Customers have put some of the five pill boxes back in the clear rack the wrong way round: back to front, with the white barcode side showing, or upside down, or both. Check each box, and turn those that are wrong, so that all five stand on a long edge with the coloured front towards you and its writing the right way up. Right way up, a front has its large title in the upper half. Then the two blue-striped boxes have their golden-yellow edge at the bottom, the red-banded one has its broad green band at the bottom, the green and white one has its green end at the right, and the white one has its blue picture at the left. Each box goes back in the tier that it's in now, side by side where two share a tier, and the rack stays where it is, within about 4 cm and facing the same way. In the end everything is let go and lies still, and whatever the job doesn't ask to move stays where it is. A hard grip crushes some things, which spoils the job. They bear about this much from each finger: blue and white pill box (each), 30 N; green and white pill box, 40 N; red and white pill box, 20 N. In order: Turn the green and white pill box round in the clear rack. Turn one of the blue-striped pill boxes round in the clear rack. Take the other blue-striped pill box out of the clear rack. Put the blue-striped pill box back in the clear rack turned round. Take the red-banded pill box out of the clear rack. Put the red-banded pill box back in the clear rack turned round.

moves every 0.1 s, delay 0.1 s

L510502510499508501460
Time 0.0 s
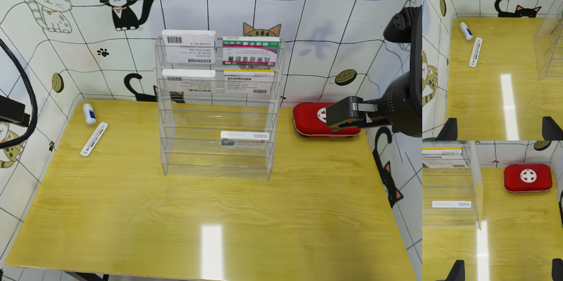C552 R557583324500587549600502497087 L412584331503589546600500495087

L521504519497517502460
L538507534496529504460
L547509541495535506460
L555512547496539508472
L557513547496539509481
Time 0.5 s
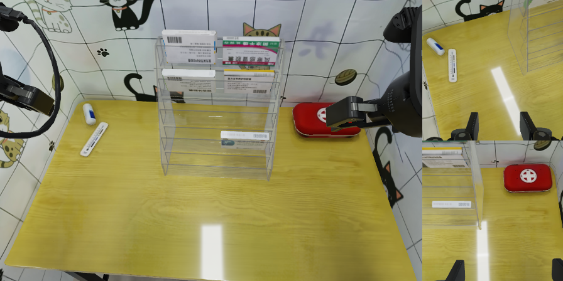C552 R557583324500587549600502497087 L426587343513591538591504460041

L558513547498537510493
L558512548499536511500
L557512548501535513500
L557512549502534514500
L557512549504532515500
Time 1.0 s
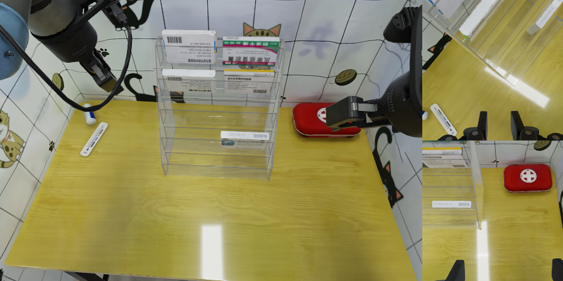C552 R557583324500587549600502497087 L452593364515595527552515416028

L556512550505531516500
L555512547505528516500
L555512545505527516500
L545510534504520512500
L535508526504516509500
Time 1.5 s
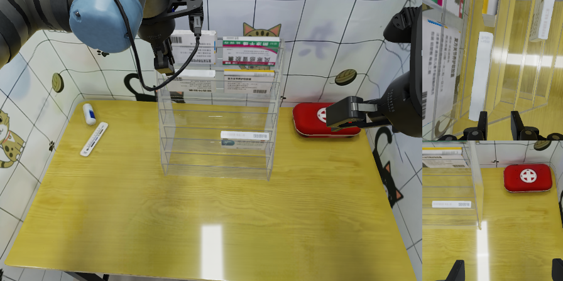C552 R557583324500587549600502497087 L477599385505596529505529404028

L517504513502507504500
L508501506501504502500
hold
hold
hold
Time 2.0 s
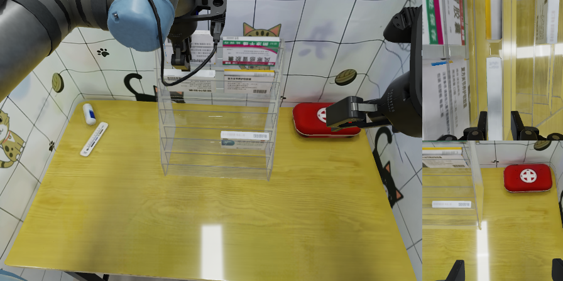C552 R557583324500587549600502497087 L483600390502595531493531405028

L500507504
L500515506
L500524509
L499527509
L499524509
L499520507
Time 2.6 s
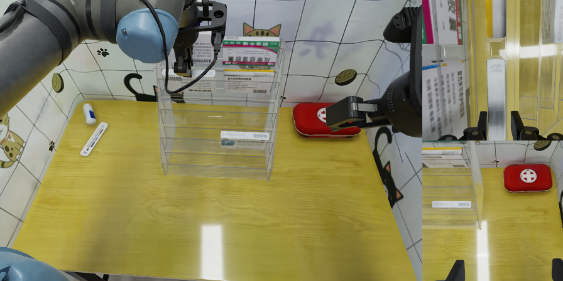C552 R557583324500587549600502497087 L483608393502595531493531405028

L500511504
L499506501
hold
hold
hold
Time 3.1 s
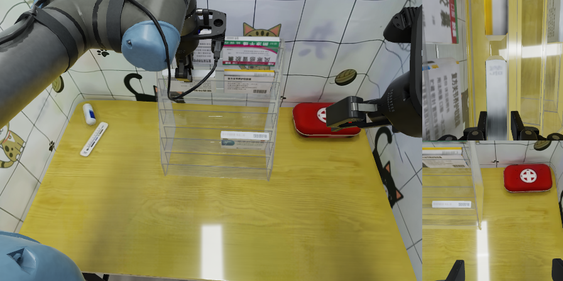C552 R557583324500587549600502497087 L483612394502595531493531405028

hold
L500500500500500500490
L500500500500500500489
L500500500500500500490
hold
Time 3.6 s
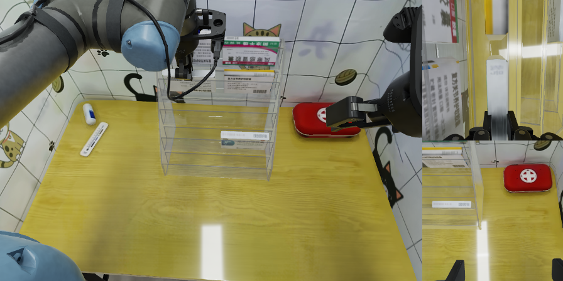C552 R557583324500587549600502497087 L483612394502595531493531405018

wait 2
L500488498
L500477495
L500460492500499500500
L500454490500498499500
L500448484500490497500
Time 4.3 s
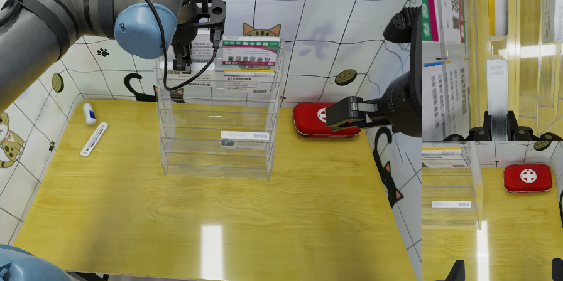C552 R557583324500587549600502497087 L483603392502595531494531405018

L499449479500484495500
L499460473500464489500
L499472470499451484500
L499484472499439480500
L499487477498440480500
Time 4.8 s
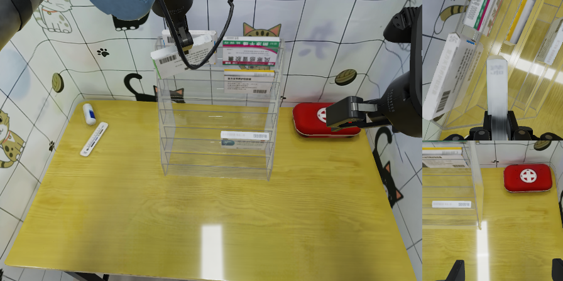C552 R557583324500587549600502497087 L482585382502595531543527414018

L500491484498439481500
L500492487498440481500
L501495493499439481500
L501497497499439480500
L501503504499439480500
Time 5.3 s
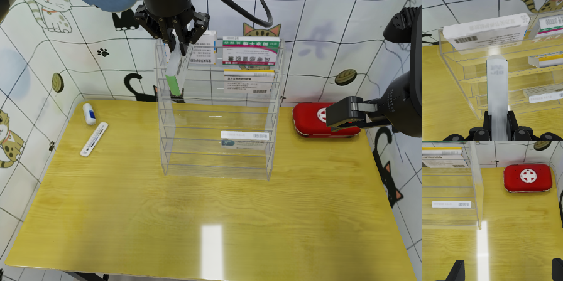C552 R557583324500587549600502497087 L482581375502595530599502489018

L500505508498439480500
L501509514498439481500
L501511517498439481500
L502515525499440481500
L502517530499441481500
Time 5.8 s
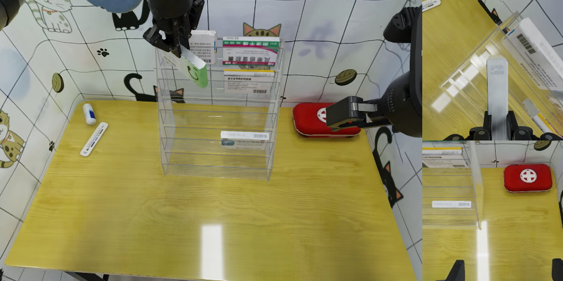C552 R557583324500587549600502497087 L482585380502596530561476575018

L503521528499455485500
L502522522499468490500
L501515512499486496500
L500508506499494498500
hold
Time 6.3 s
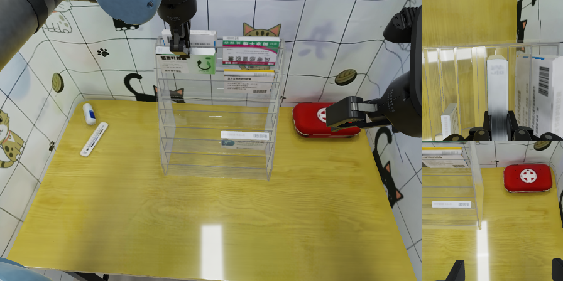C552 R557583324500587549600502497087 L483593390502596530507470595018

hold
hold
hold
L500509502
L500517504
L500529506
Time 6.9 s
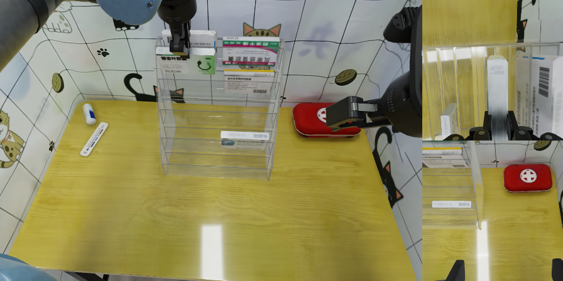C552 R557583324500587549600502497087 L483594390503596529507470595018

L500534507
L500535507
L501531506
L501524505
L501519504
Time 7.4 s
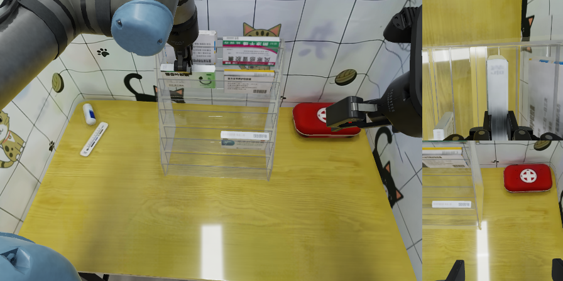C552 R557583324500587549600502497087 L483608393503596529507470595018

L500510502
L500505501
hold
hold
hold
L500500500500500500510
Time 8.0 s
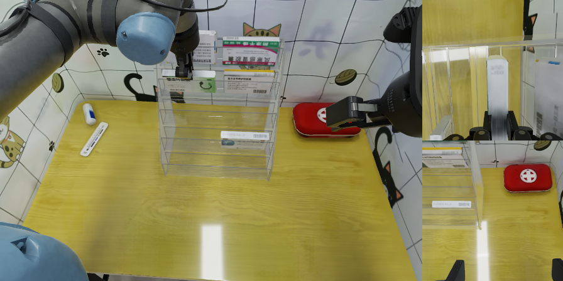C552 R557583324500587549600502497087 L484612394503596529507471595018

L500500500500500500510
L500489496500500500509
L500478493
L501458495498500499500
L503446499497500498500
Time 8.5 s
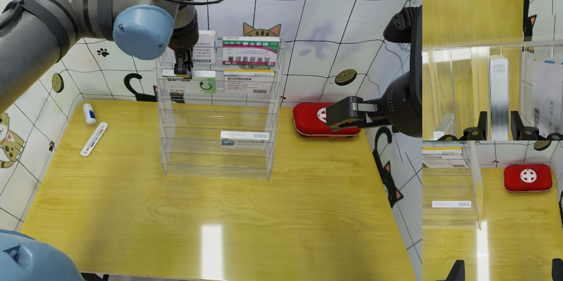C552 R557583324500587549600502497087 L483607392503596529507471595028

L504444510493499498500
L502452517491498499500
L501464526490498501500
L500472528491498502500
L500483528493500503500
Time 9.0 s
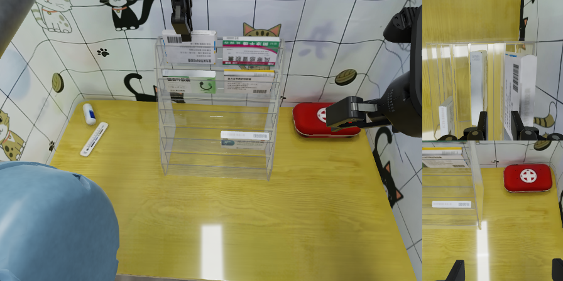C552 R557583324500587549600502497087 L485586399503598518505482598028

L501487526495502502500
L501494516497503501500
L501497507
hold
hold
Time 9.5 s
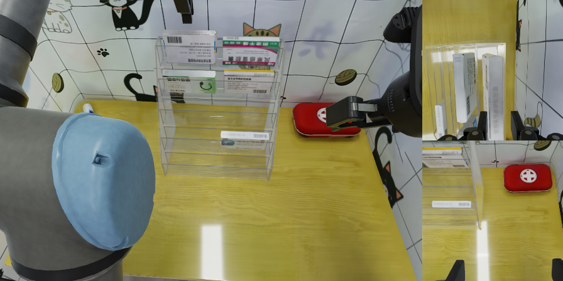C552 R557583324500587549600502497087 L485581407502599511507489599028

hold
L499508500497500501513
L499516500493500501513
L498525501491500501512
L499527501492500500500
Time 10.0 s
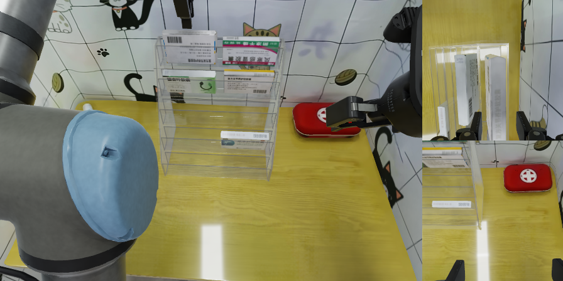C552 R557583324500587549600502497087 L485585407501600506508494600040

L499525501496500500500
L500522500
L500512500
L500502500
L500497500
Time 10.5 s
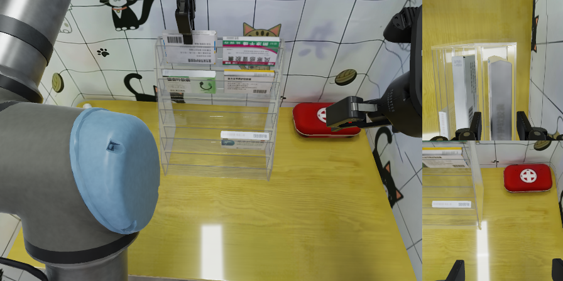C552 R557583324500587549600502497087 L485595407501600501508499600040

hold
hold
hold
L499500500500500500477
L499500499500500500477
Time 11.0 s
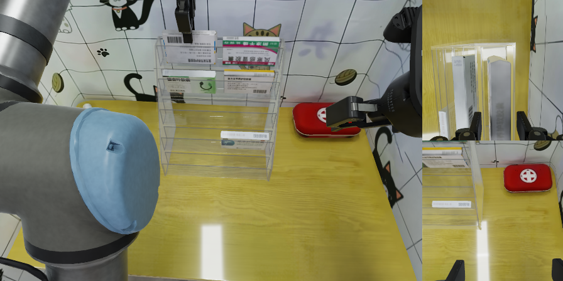C552 R557583324500587549600502497087 L485594407501600501508499600040

L499500499500500500478
L500499500500500500494
hold
hold
hold
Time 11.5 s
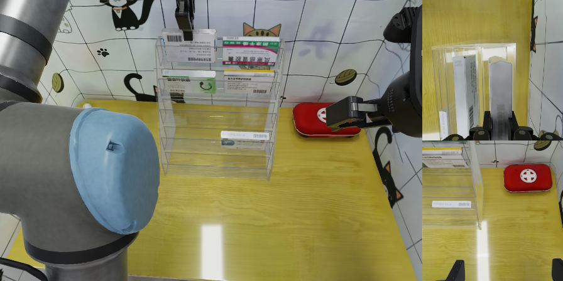C552 R557583324500587549600502497087 L484594407501600501508499600019

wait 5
L500489499502500500500
L500477497504500500500
L500460494506501500500
L500451491507502500500
L500450488506512501500
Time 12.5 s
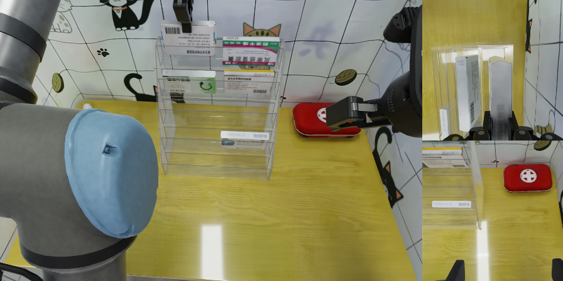C552 R557583324500587549600502497087 L484586406501600506508494600019

L500454486506521502500
L500471485504540504500
L500488485503553506500
L500498486502563508500
L501498487502563508500
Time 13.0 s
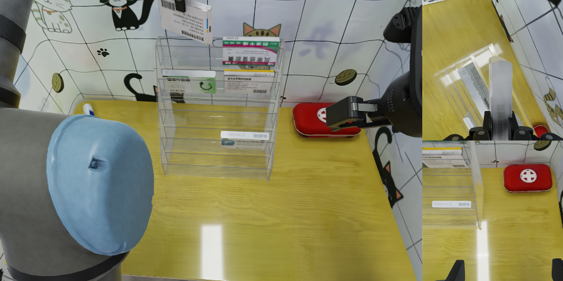C552 R557583324500587549600502497087 L483572401501599512558490581019

L501498490501562508500
L501498491501562508500
L500498495501563508500
L501498497501563509500
L501498502501563509500
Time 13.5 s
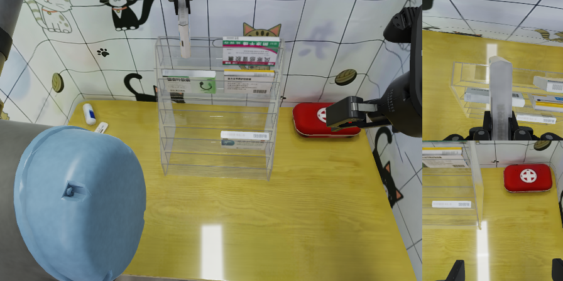C552 R557583324500587549600502497087 L483572398501599513600500495019

L502498504501562509500
L501499508501563508500
L501499509501563508500
L502500510501561508500
L501500511502560509500
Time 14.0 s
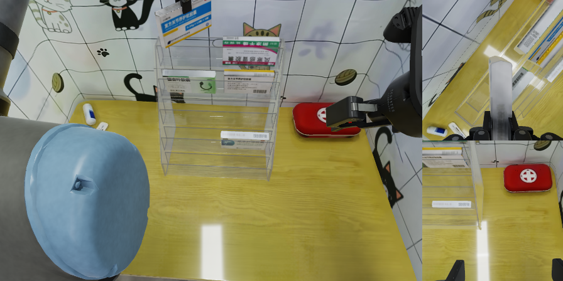C552 R557583324500587549600502497087 L484572400501599514549512414019

L501507510502546507500
L501512508501534505500
L501510503500515502500
L501501500501507501500
L500498499
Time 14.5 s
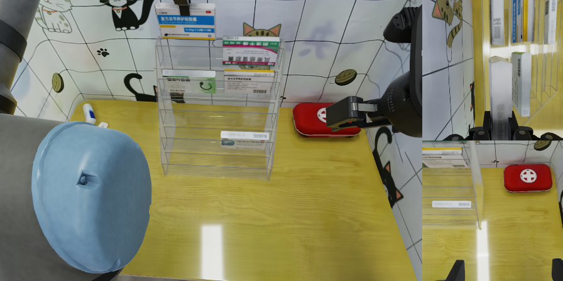C552 R557583324500587549600502497087 L484576404501599515493515401019

L500498499
L500498499
L500498498
L500498499
hold
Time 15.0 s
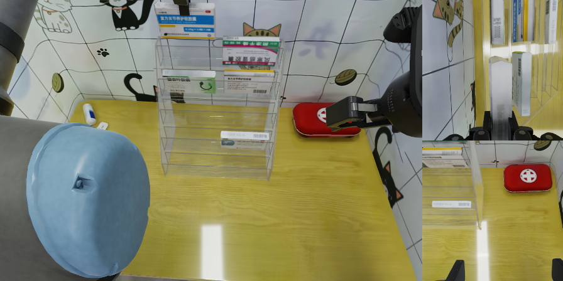C552 R557583324500587549600502497087 L484576404501599515493515401019

hold
hold
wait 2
L502509501498500500500
L503516502
L503528504496500500500
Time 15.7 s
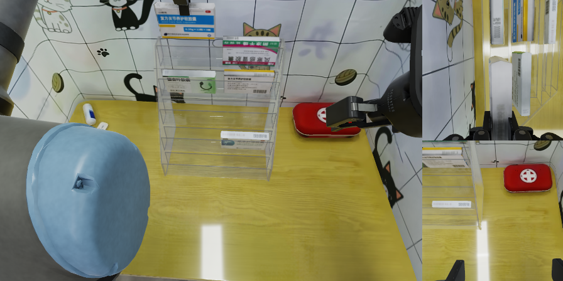C552 R557583324500587549600502497087 L484577404501599515492515401019

L502534506495500500500
L501532506494500500500
L500531506494500500500
L499523504496500500500
L499519502497500500500
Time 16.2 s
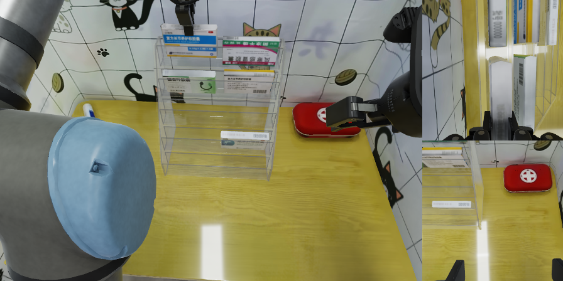C552 R557583324500587549600502497087 L485590406500600507492507401019

L499510501
L499504501
hold
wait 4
L500499500500500500509
L500499500500500500509
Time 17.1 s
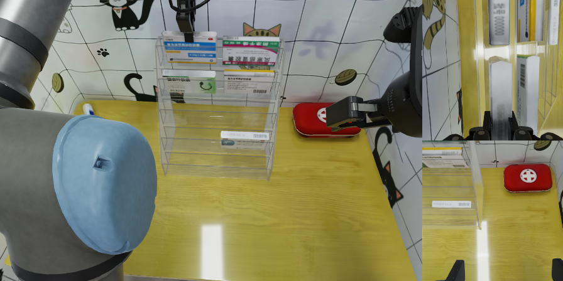C552 R557583324500587549600502497087 L485594407500600505492505400019

L500489500500500500509
L500480499
L510475494501500501500
L521479489
L539493477504500501500
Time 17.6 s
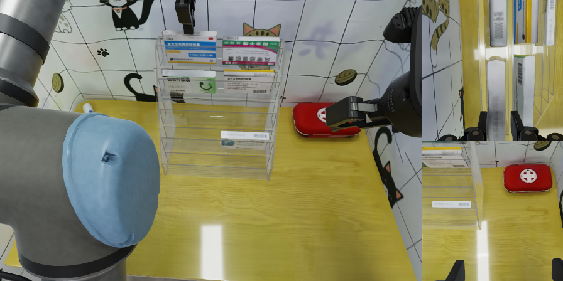C552 R557583324500587549600502497087 L487587406500600505492505400028

L549504469506501501500
L556511461510501501500
L556506461512502500500
L550516469513500499500
L545525477512500498500
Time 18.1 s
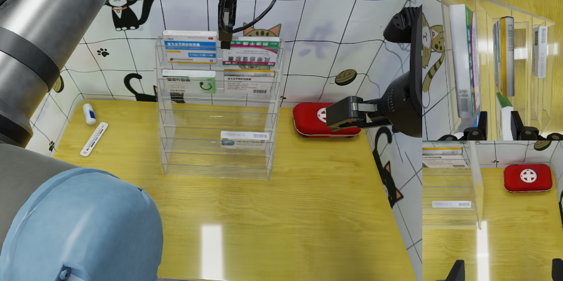C552 R557583324500587549600502497087 L509590392499598518491518402028

L531528489510499497500
L522524493507499497500
L509512498504499499500
L505505498
L501498499
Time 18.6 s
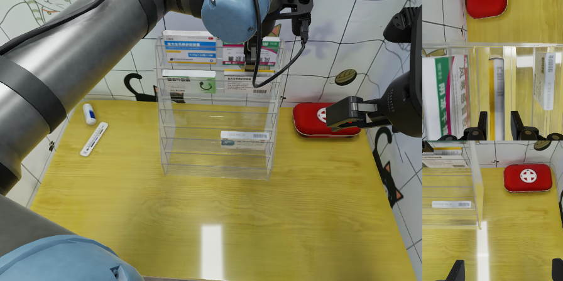C552 R557583324500587549600502497087 L520600388502595530493530405028

L501498498
L501498498
L501498499
L500499499
hold
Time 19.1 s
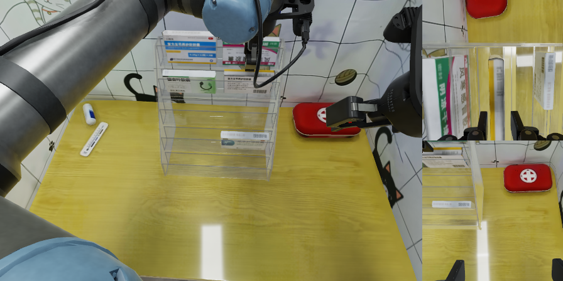C552 R557583324500587549600502497087 L520599387502595530493530405028

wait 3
L501508502
L501516505
L501524508
L501528509
L500525508
L500521507
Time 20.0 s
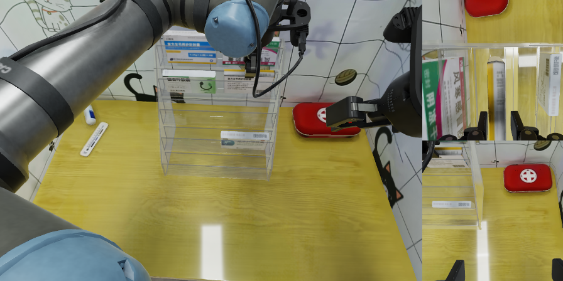C552 R557583324500587549600502497087 L521607389502595530493530405028

L499512504
L499507503
L499503501
L500502501
L500502501
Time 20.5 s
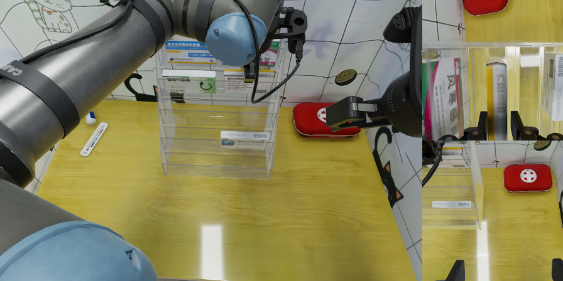C552 R557583324500587549600502497087 L521611391502595530493530405028

hold
hold
hold
hold
L500500501500500500490
L500500501500500500490
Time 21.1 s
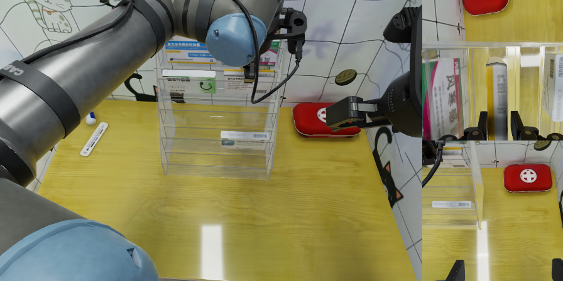C552 R557583324500587549600502497087 L521611391502595530493530405027

L500500501500500500490
hold
hold
hold
R500500500500500500460 L500489498
R500500500500500500460 L500478496
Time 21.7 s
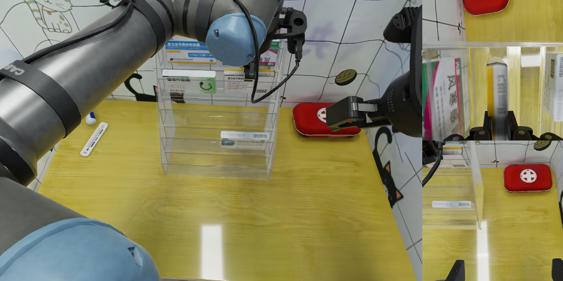C552 R557583324500587549600502497087 L521611391502595530493530405018

R500500500500500500460 L499462492
R500500500500500500471 L500453490
R500500500500500500486 L497450484497501498500
L493453481493502497500
L477472464477503489500
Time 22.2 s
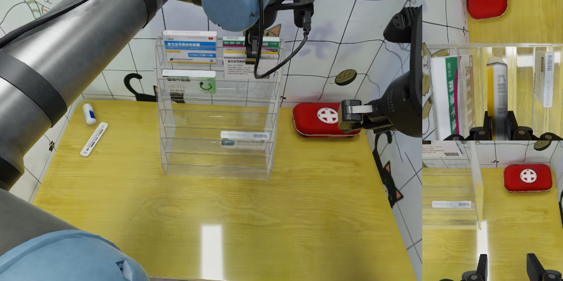C552 R557583324500587549600502497043 L520594387503596527492528404018

L464489452464504483500
R489498503502502506500 L457499443454500475500
R478497507505504512500 L460496445453496473500
R460493511507507523500 L465495452452488473500
R450491513508508528500 L468494458452485474500
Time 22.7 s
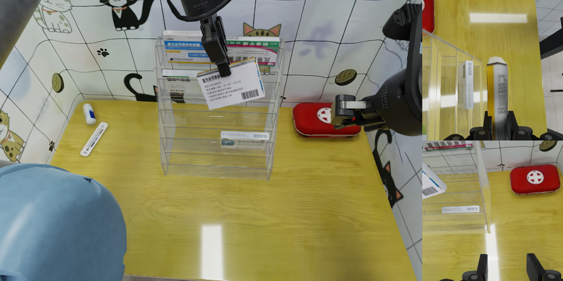C552 R552582326493585553599512494043 L504589365534589469492470405018

R440488513507508536500 L472494465452482476500
R436487512506506538500 L473494469451482478500
R433486510502504543500 L476494472450483481500
R432485508499501544500 L477492474448484482500
R437486504494497544500 L478488479448487483500
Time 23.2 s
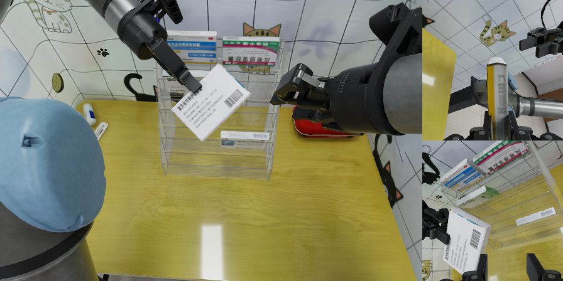C552 R525576331454564562575565488043 L491586349570529435492413452018

R442486501492494542500 L478485484448489483500
R456488497491493534500 L482484491457492485500
R466491495492494527500 L485486495464493488500
R483495496496496513500 L492492499481497494500
R492499498498499505500 L496497499492499498500
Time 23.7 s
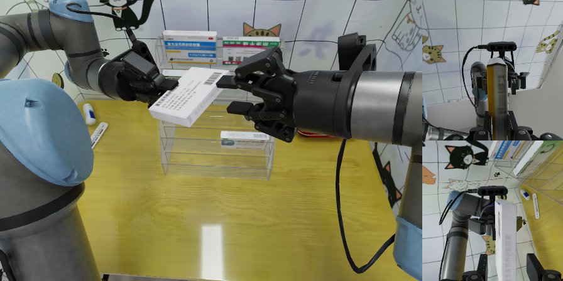C552 R503571331422535551531594483043 L483580343579469448473405515018

hold
hold
hold
hold
R496502504
R493504508
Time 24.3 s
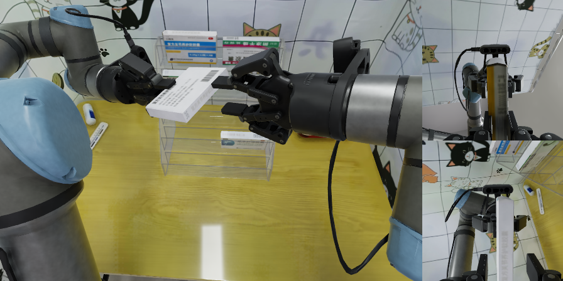C552 R502571331421534551529594482043 L483579343579467449472406518018

R488507513
R485508514
R484508512
R486507509
R493504505
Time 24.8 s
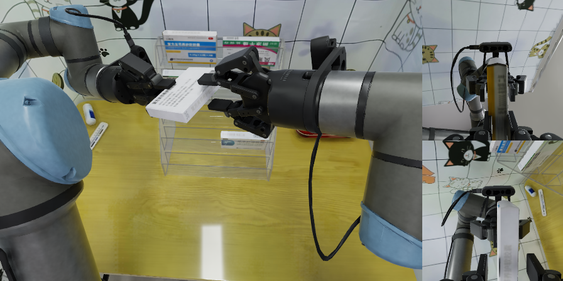C552 R496574336421534551529594482043 L483579343579467449472406518018

R497502502
hold
hold
hold
R500500501500500500474
R500500501500500500474
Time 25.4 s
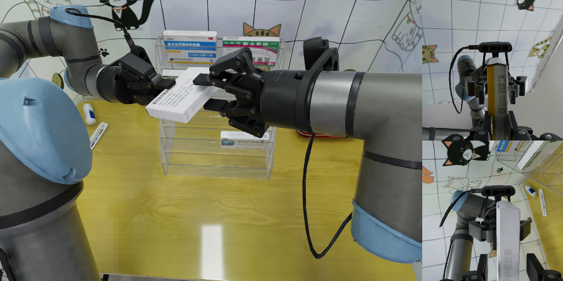C552 R495574337421534551529594482043 L483579343579467449472406518018

R500500501500500500474
R500500500500500500488
hold
hold
L500500501500500500510
